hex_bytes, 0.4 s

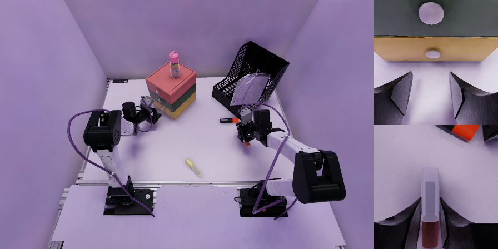R 265 804 426, -30 77 57, 89 1 46, 25. L -193 808 585, 62 29 73, 76 -1 -64, 54. Camera 854, -2 85 52, 100 2 0

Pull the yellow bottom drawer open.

82B7F67D47FF8047FEFFF84A8178A17CC80C82C570
